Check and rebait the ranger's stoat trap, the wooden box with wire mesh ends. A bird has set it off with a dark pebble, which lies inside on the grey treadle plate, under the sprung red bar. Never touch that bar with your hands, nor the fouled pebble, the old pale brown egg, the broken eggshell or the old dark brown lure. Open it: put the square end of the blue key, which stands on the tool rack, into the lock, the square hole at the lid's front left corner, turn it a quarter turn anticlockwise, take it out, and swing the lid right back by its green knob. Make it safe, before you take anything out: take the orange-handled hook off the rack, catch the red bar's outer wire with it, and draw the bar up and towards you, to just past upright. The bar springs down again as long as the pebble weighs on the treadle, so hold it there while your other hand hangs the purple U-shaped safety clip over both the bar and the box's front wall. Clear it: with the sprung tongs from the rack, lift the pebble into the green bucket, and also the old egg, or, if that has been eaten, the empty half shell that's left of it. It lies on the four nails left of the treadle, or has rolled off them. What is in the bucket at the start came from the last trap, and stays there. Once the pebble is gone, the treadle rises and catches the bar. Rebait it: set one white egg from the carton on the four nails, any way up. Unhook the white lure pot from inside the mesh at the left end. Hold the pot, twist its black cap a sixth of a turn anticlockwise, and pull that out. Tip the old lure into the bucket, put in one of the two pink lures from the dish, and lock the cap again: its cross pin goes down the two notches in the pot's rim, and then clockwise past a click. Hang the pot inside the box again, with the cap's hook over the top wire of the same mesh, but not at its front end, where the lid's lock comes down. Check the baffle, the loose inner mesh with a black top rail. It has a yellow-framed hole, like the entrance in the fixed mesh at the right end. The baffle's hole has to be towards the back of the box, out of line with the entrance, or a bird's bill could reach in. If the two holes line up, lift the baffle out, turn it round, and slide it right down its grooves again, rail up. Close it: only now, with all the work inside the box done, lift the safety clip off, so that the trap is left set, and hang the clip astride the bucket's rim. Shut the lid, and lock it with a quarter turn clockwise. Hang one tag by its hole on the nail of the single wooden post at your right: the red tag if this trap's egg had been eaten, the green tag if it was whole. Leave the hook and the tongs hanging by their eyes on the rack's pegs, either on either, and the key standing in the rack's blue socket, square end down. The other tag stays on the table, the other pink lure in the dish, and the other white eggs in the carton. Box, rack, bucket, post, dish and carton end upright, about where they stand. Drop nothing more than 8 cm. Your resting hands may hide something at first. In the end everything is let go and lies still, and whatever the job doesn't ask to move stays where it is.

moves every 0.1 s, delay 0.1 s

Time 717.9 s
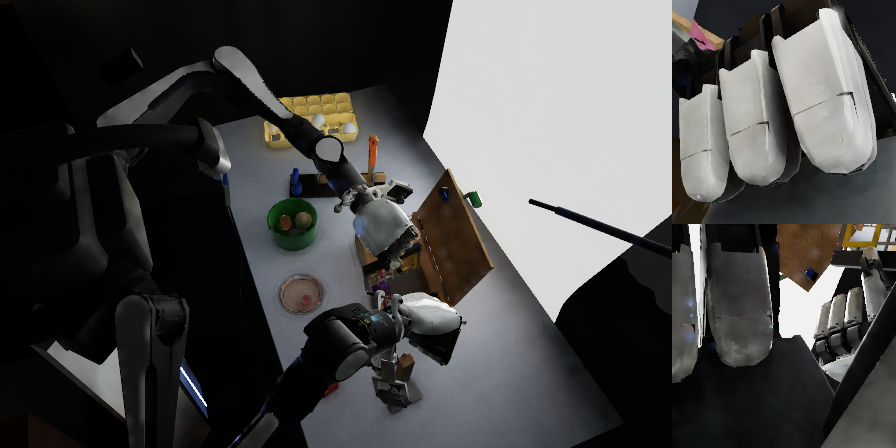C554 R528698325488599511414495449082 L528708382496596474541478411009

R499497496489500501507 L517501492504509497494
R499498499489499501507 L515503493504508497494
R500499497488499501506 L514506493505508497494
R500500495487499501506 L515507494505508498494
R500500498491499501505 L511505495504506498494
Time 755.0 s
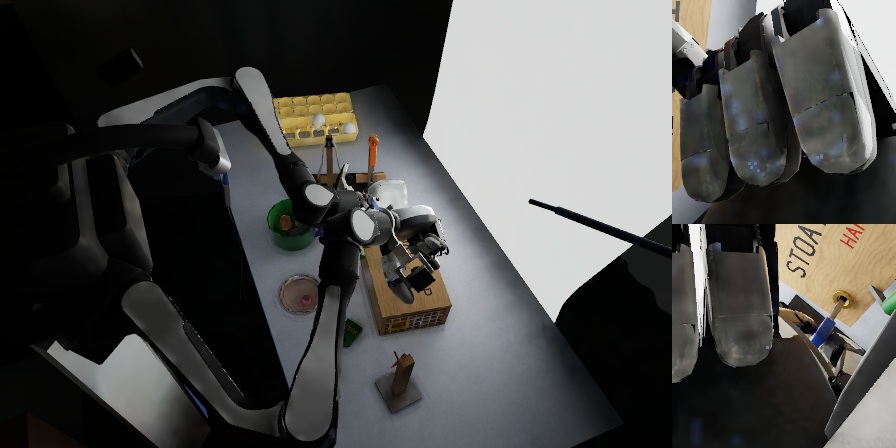C554 R538702367516591462446476420089 L517720419501600500598499519011

L500506500
L500505500
L501506500
L501506500
L500506500
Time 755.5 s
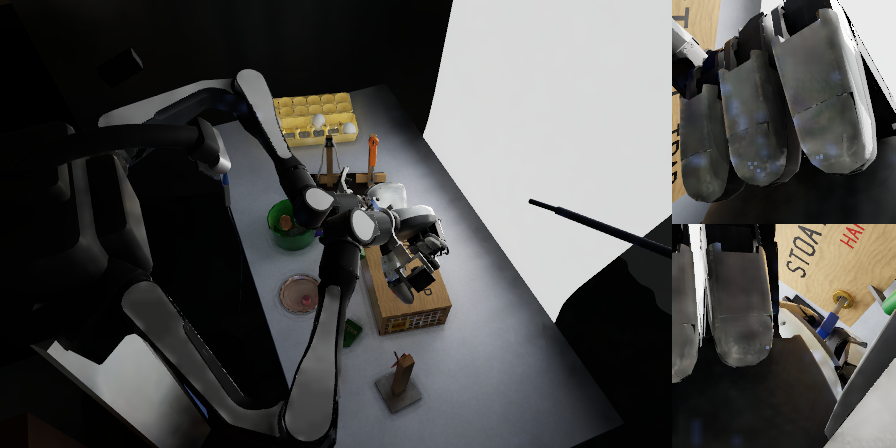C554 R538702367516591462446476420089 L517723419501600500598499519011

L500503500
hold
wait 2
L500501500500509501492
L500501501500517501492
L500501500499522500492
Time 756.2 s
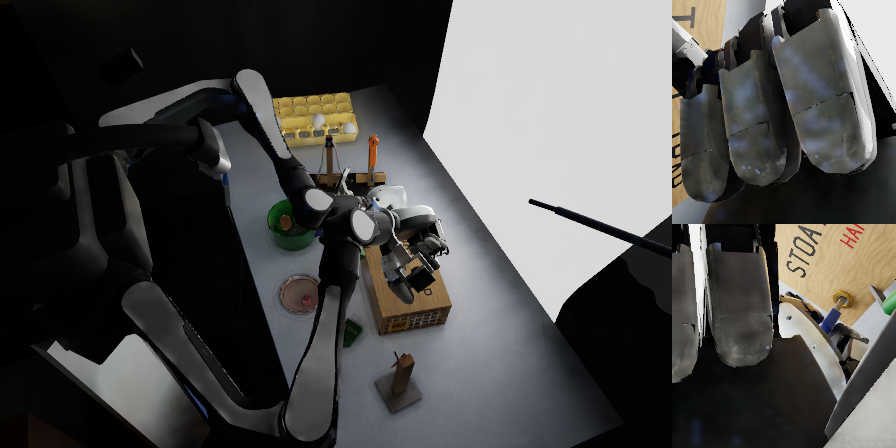C554 R538702367516591462446476420089 L518724419500600500600500510011

L500499501500522500492
L499498501500522500492
L499498500500522500492
L499499501500522499492
L500499501500522498492
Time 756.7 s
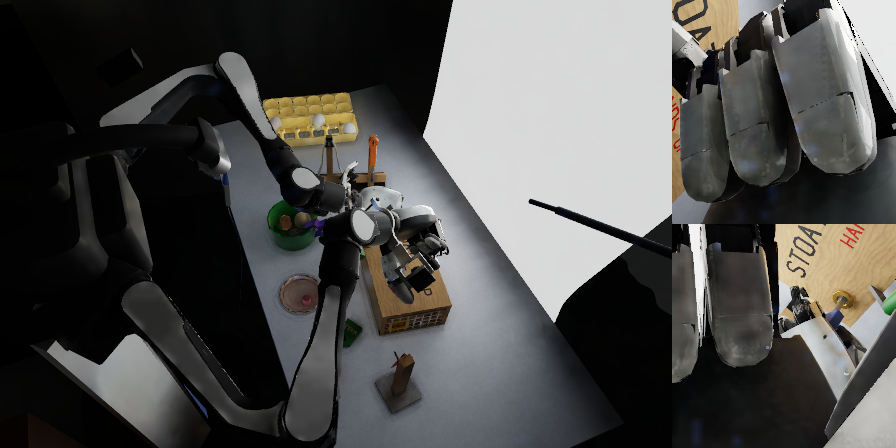C554 R538702367516591462446476420089 L518725420500600499597500475011

L500498501500523497492
L500498500500523497492
L499498501500523498492
L498499502500522498492
L499499503500522499492
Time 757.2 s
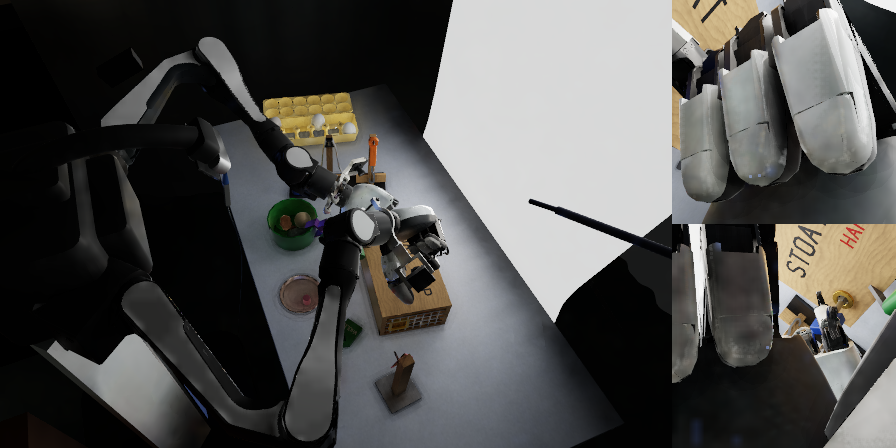C554 R538702367516591462446476420089 L518725420503600498581496441011

L500499502500522500492
L501499502500521500492
L501499502500521500492
L500499502501522500492
L500498502500522500492
